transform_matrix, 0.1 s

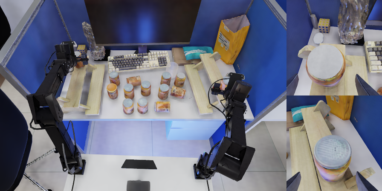R 373 -436 212, 84 -21 -50, -23 -97 3, 79. L 541 386 217, 81 12 -57, 14 -99 0, 80. Camera -181 -23 925, 56 2 -83, 4 -100 1
right matrix: 0.492 -0.229 0.840 0.373 -0.093 -0.973 -0.211 -0.436 0.866 0.026 -0.500 0.212; gripper: 0.079
left matrix: 0.563 0.143 0.814 0.541 0.077 -0.990 0.120 0.386 0.823 -0.005 -0.568 0.217; gripper: 0.080

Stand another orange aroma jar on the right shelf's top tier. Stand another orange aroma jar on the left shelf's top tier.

right matrix: 0.585 -0.019 0.811 0.349 0.037 -0.998 -0.050 -0.404 0.810 0.059 -0.583 0.191; gripper: 0.085
left matrix: 0.636 0.098 0.766 0.511 0.054 -0.995 0.083 0.373 0.770 -0.012 -0.638 0.197
